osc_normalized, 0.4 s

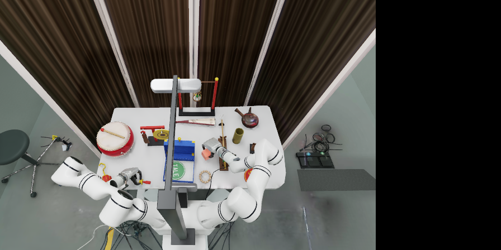R 400 -130 76, -21 35 -91, 85 52 0, 42, tips -11 92 122, -27 126 147, -23 74 84, -38 78 71, -54 82 61. L 224 275 51, -35 -49 -80, 92 1 -40, 21, tips -6 95 113, 11 113 147, 15 79 82, 32 81 74, 49 84 68. Camera -158 -37 1309, 53 2 -85, 1 -100 -2

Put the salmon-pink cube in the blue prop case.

[-0.293, 0.123, 0.177, -0.001, 0.000, 0.088, 1.00, 0.000, 0.000, 0.000, 0.000, 0.000, 0.000, 0.000, 0.000, 0.000, 0.000, 0.000, 0.000, 0.000, 0.000, 0.000, 0.000, 0.000, 0.000, 0.000, 0.000, 0.000, 1.00, 0.000, 0.000, 0.000, 0.000, 0.000, 0.000, 0.000, 0.000, 0.000, 0.000, 0.000, 0.000, 0.000, 0.000, 0.000]
